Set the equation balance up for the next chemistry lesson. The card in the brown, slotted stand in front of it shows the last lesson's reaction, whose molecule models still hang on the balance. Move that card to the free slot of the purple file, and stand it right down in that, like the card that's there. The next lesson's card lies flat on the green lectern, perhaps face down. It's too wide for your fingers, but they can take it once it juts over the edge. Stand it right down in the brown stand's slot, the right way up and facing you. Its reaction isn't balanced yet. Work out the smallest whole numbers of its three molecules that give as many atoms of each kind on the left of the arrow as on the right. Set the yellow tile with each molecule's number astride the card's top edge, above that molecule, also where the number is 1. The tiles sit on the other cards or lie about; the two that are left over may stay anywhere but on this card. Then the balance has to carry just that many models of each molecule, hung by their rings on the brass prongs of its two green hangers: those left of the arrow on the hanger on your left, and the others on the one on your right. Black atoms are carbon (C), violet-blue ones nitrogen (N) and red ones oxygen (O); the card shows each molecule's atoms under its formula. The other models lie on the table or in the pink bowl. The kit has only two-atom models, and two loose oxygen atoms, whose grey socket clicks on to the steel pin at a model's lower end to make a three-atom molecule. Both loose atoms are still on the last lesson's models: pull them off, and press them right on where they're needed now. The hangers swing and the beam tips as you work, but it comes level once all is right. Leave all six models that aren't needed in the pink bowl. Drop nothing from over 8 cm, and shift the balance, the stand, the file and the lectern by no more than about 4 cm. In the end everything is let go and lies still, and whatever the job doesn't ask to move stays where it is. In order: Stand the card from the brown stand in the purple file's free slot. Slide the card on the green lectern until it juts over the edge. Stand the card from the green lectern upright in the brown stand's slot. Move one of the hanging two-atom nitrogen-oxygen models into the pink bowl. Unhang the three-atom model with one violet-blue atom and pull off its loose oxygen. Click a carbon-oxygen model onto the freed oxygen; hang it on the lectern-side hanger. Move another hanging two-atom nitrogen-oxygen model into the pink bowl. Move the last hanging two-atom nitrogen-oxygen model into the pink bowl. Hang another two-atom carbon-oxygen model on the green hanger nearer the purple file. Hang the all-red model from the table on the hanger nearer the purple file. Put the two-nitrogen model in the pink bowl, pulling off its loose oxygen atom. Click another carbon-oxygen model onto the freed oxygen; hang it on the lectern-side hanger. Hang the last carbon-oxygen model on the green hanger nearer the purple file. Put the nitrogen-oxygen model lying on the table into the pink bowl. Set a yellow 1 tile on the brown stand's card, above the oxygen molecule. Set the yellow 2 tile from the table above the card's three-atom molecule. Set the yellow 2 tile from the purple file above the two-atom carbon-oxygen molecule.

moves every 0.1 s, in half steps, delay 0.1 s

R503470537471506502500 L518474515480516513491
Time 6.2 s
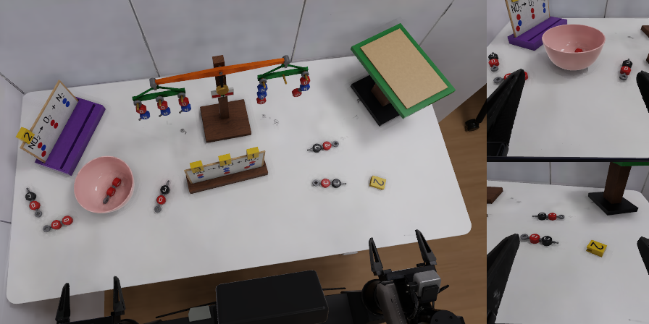C571 R583701273483502599598497517097 L421700249485503599599501515098

R503442573443512504500 L538450532460530524490
R495448615427514499500 L551434554452542527484
R488462650422516497500 L543442565452540527489
R480474679420516494487 L547456582452546525484
R476478703420516492487 L555462591454552522489
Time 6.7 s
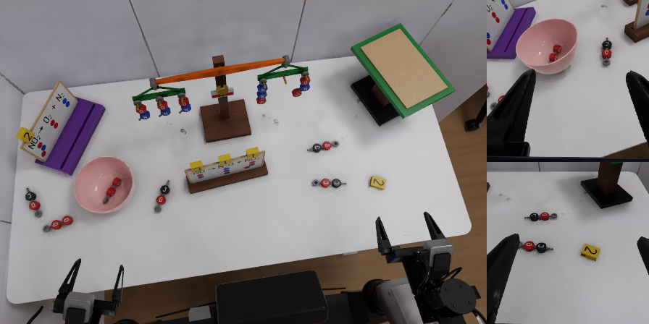C571 R585690284490524597599501510095 L430688259509533594596524483078

R477482723423516491477 L556482601455552518484
R481484740425516491484 L557494607459552516489
R491486751430516492469 L559514610462552513485
R502488759434516492477 L561526608464550509490
R525502760440516495463 L560544602467548505486
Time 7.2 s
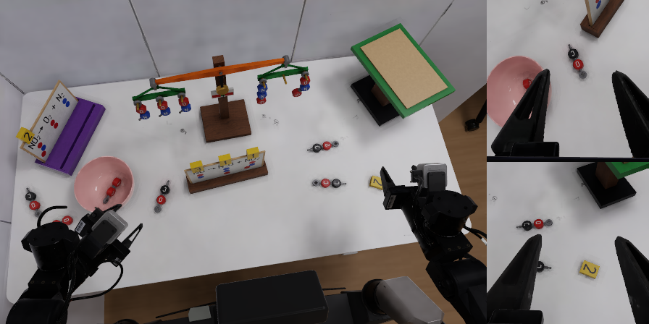C571 R582681309496550586600500504054 L444685283538564566571525434054

R543516759444516498474 L560554598469548504490
R563542746447514500468 L560568588472544500487
R579564732451514503481 L563576582474542498491
R571588690461512504486 L563586570476540497487
R559606650469510504500 L561592566477538493491
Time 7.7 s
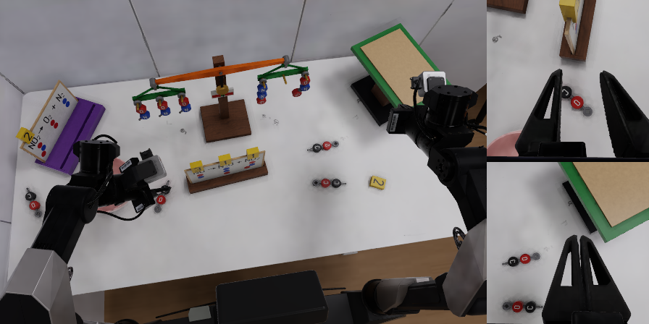C571 R587677343502568573600499497001 L459699304557576531538509408033

R539598595477506503500 L537562536482522495495
R519570537484504502500 L514528514492506499500
R503528505492500501500
L500490500
hold
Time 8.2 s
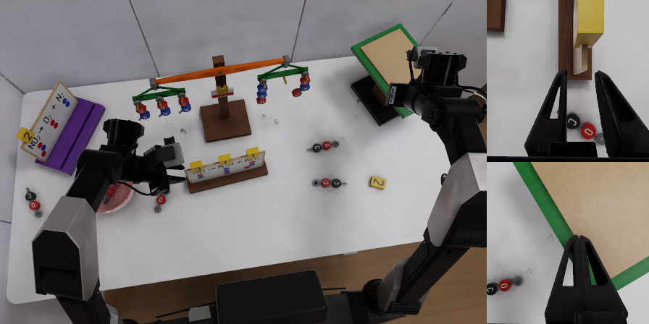C571 R593691358504577564600499494000 L465710311562577516526500403027

hold
hold
hold
R498516498 L518516505
R497530495 L535532509500498498500
R497540492 L540538506
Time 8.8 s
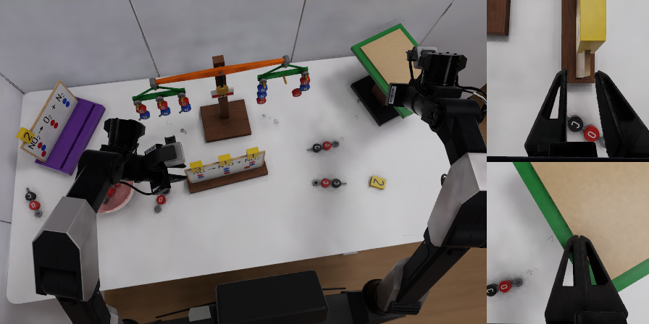C571 R593692359504576564600500494000 L467710312562576518526502403027

R495538491 L532540501
R495536491 L516524500
R496540489496502499500 L506510499
R496532489494502499500 L500504500500500500474
R497532490490500499500 L500502500500500500474
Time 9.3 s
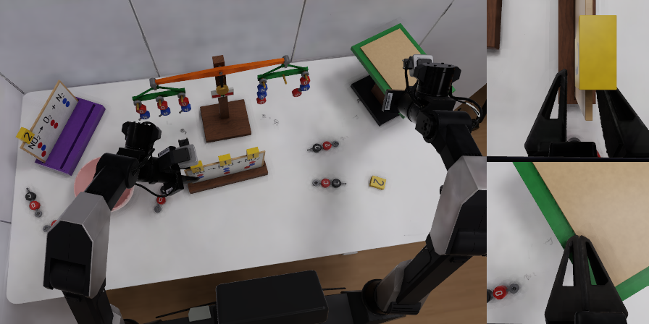C571 R593696358505573568600499494000 L472715313563576517525501403020

R497532490490500501500 L500502498500500500487
R497532490490500501500
R497532490490500501500
R497532490488500500500
R509532491488502500500
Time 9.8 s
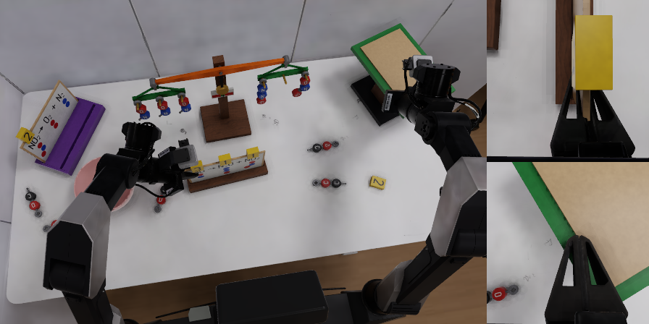C571 R593696358505572569600499494000 L472715312563576517525501403004

R521532495488502500500
R527532496488500500500
R535532499490502501500
R536532499490504501500 L498478502
R538532500490504501500 L498454502
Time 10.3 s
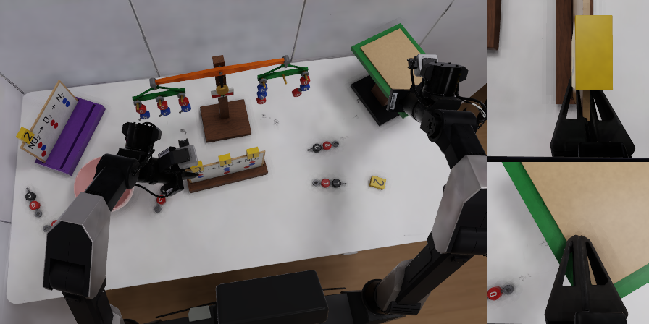C571 R597695359503573568600500495000 L472715312563576517525501403004

R536532499490502501500 L500436502
R538532500488502500500 L502426502
R538532500488504500500 L504450501
R536532501490504501500 L504474501
R534532501490504501500 L502492498
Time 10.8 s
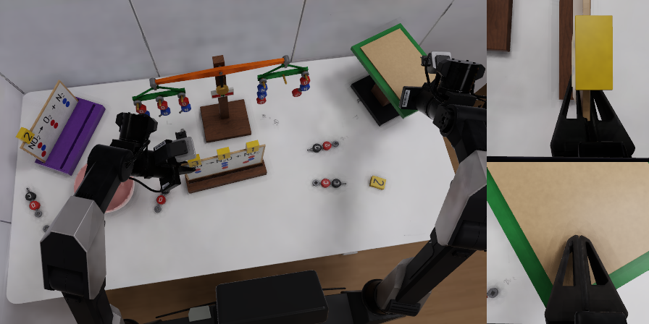C571 R604695361504573568600500495000 L471706312562577517526501403004

R536532501490504501500 L502492498
R536532501490502501500 L502492498
R536532499490502501500 L504492499
R525532496490504501500 L504492501
R513532494490504501500 L502492500
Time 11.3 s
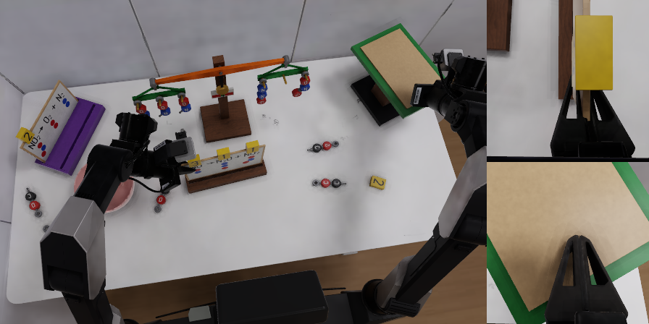C571 R610695362504573568600499495000 L471706312561577517526501403004

R503512492490502503500 L502492500
R499498492490502503500 L502492498
R497488493492502501500 L502492498
R498490500 L502494498
R496486501 L502494498
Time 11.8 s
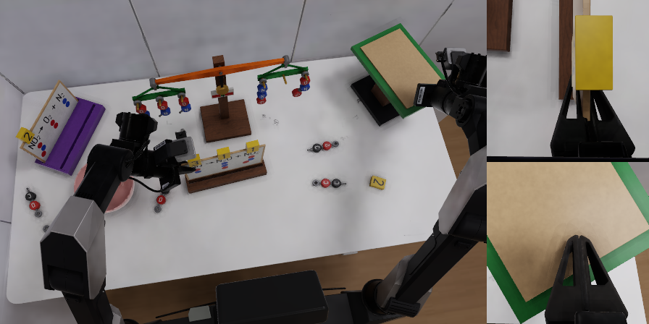C571 R611694361504576564600499494000 L471706312561577517526501403004

R496486499 L502492498
R496484501 L502492498
R496486501 L504492499
R494490501 L504492499
R494490501 L502492500
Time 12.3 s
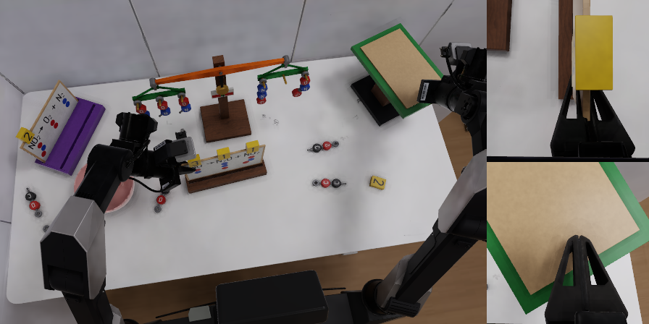C571 R611690360505576564600499494000 L471706312561577517526500403004

R494488501 L502492500
R496494501 L502492498
R496500501 L502492498
R496504501 L502492500
R496504501 L504492501
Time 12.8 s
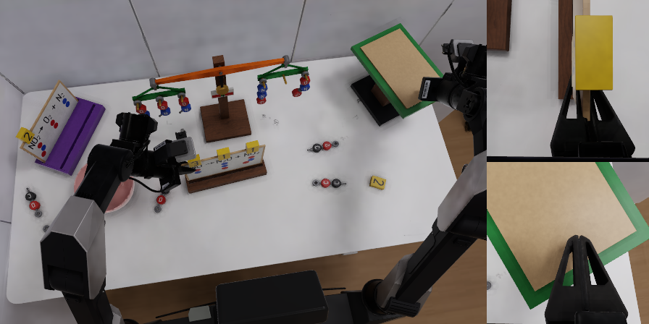C571 R611688360505576564600499494000 L471706312561577517526500403004

R498504502 L504492499
R498504502 L502492498
R498504502 L502492500
R498504500 L502492500
R498504500 L502490500
R498504500 L504490501
R498502500 L504492499
L502494498
L502494498
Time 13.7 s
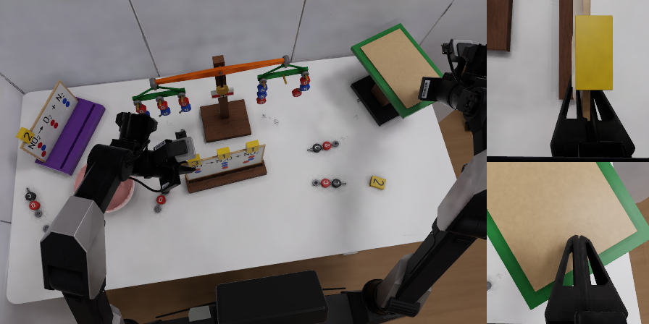C571 R610688361505576564600499494000 L471706312561577517526500403004

L502492498
L502492500
L502492500
L504492499
L504492499
L502492500
L502492500
L502492498
L504492499
L502492498
L502490500
L502492500
L504492499
L504492499
L502492498
R464494481490500501500 L471470463500496498497
R429486459480500501500 L442450429500490498497
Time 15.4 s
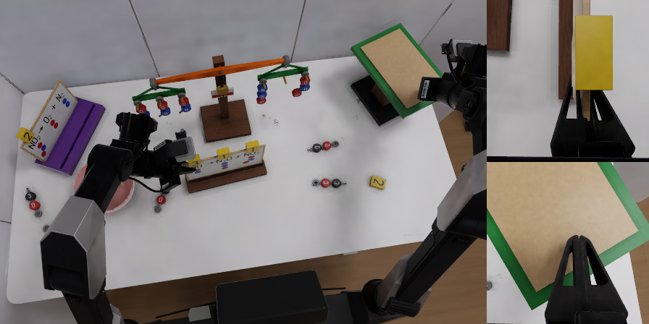C571 R610689360505578563600499493000 L471706312561577517526500403004

R407482456479496503500 L420430409503486496497
R408486462481494503500 L418428409505486495497
R445510486490496501500 L406438422503482494497
R476530513 L396444434503478496497
R494530511 L382452461503468496497
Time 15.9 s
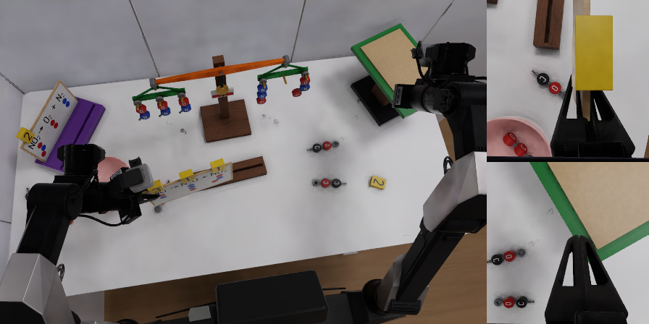C571 R593688352503586551600500494000 L451693292559577523537500407004

R500512502 L378458480503464494497
L372466505505460495497
L370474521503458494497
R502496500 L368482531503458494497
R502498500 L369488537503460494497
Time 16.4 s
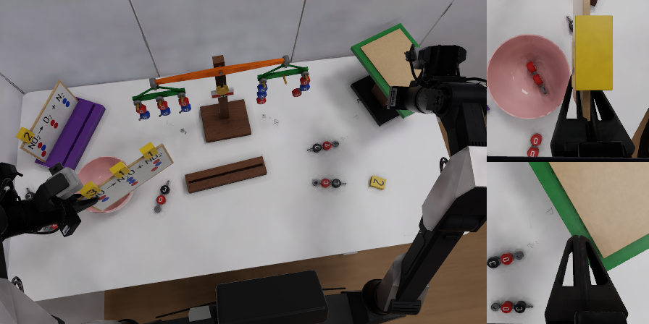C571 R593692353503587550600500494000 L421686291551576542563501422004

L374498546505460497497
L379508555505460495497
L395528569505462497497
L408544579505466497497
L433562587505472497497
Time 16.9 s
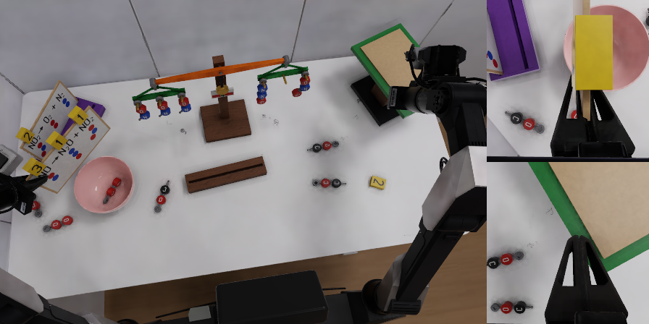C571 R593692353503587550600500494000 L391689304534574558586501448004

L450574590503476496497
L464582592502480498497
L468582594502482498497
L483548558503490496497
L499516522
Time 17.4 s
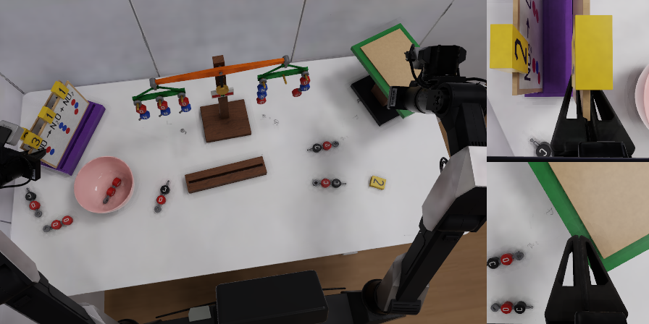C571 R593692353503587550600500494000 L379708325522573565595500468004

L503488505
L503484505
L504488503
L504488503
L504488503
L504488503
L504488503
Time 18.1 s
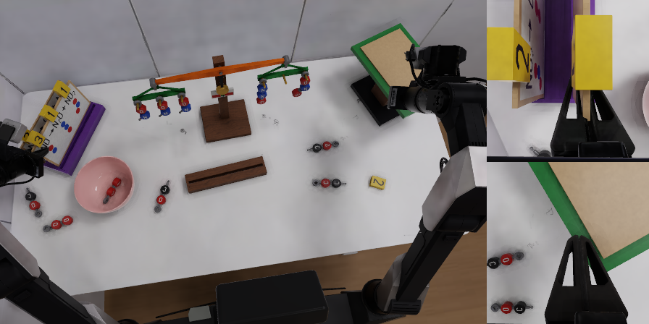C571 R593692353503587550600500494000 L378710326522573565595500469004

L502490502
L502494502
hold
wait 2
R500500500518480505500 L508496499500500502497
R500500500537460507500 L514494500499498504497
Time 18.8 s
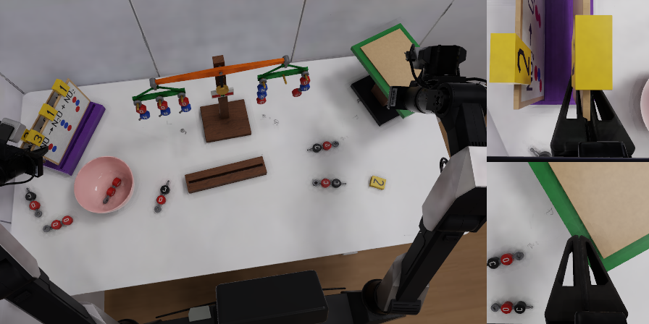C571 R593692354501585552600500497000 L379709327522572566595500468004

R510494487545456509500 L512494500
R513482484549458509500 L506496499
R514484486547458509500
R514494488545458509500
R515500492527478506500
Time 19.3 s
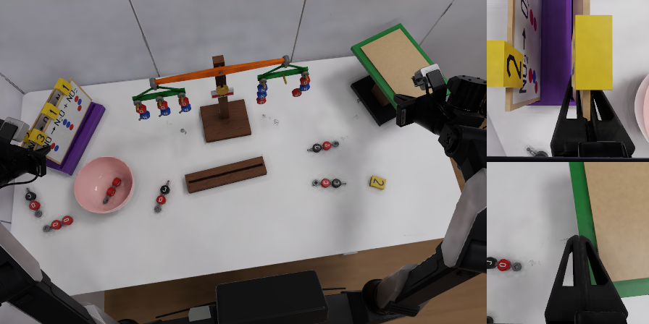C571 R591691354468559574592502539000 L381708327521572566595501469004

R517506494506498501500
R506500499
hold
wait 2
L498506502
L498512502
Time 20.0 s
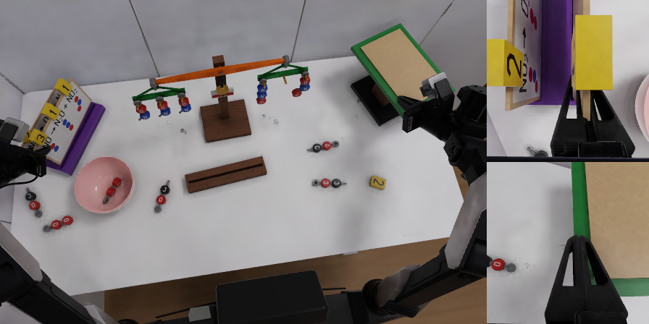C571 R593692353463553576590501544000 L381708327520573566595501469004

L498514500
L498518500
L500518500
L500518500
L500516500
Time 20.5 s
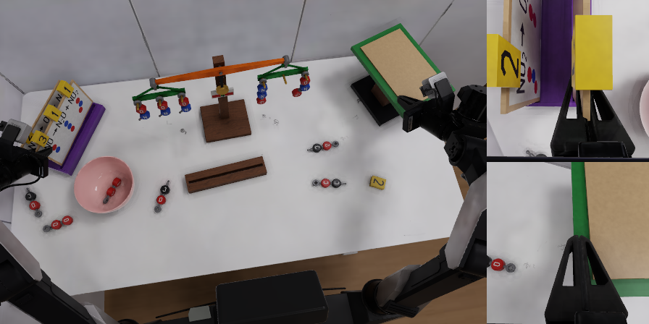C571 R593692353463553576590500544000 L380711327520573566595502469004

L497510495
L496506489
L496502489
L497502493
L498504498
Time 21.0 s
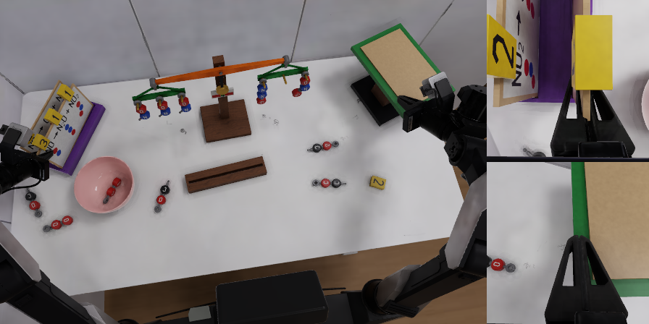C571 R593692353463553576590500544000 L380713325520573565595501470004

L500508500
L500512502
L500516502
L501512504498502500497
L501510506494502499497
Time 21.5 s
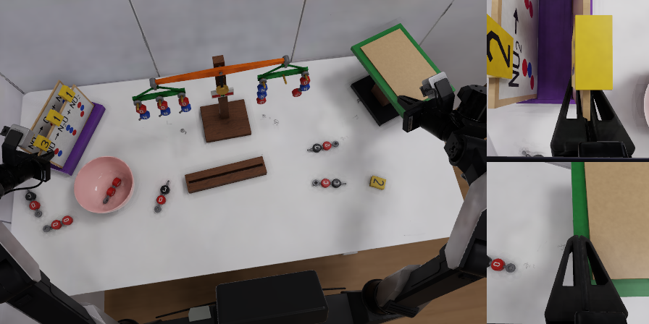C571 R593692353463553576590500544000 L380714326521573566595501469004

L501510506492500499497
L501510508494500501497
L501508504
L502506502
L500504502
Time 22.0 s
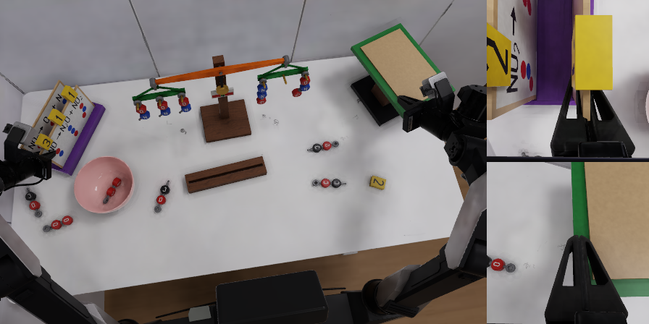C571 R593692353463553576590500544000 L380715326521575563595500469004

L500506502
L500504502
L500504502
L500504500
L500506500
L500506502
L500504502
L500504500
L500506500
L500506502
L500504502
L500504500
L500504502
L500506502
L500506500
L500504500
L500504502
L500504502
L500506500
L500504502
L500504502
L500506500
R500508502 L500506500498500500523
R499516504 L500504502498500500523
R500528502 L496490487498500500517
R500538500 L494478473
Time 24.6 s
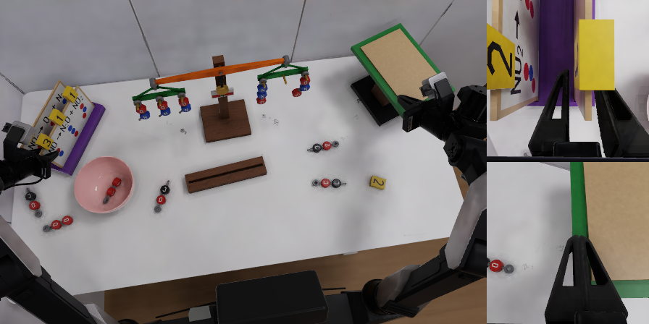C571 R593692353463552577590499544000 L380715327520575563595500469024

R500544498 L491468464
R500546500 L487462466
R500534500 L491480478
R500524498494500501500 L496496489
R512524498492500501500 L501506496
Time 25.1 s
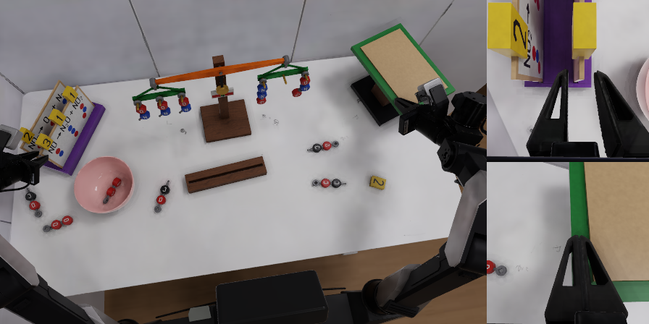C571 R593696354463550578590497544000 L378707321520574564595501469025

R524524502492500501500 L503508496
R532524505492500503500 L501508496
R540524506492504501500 L501508496
R544524506492504501500 L501508496
R542524506492504501500 L501508496
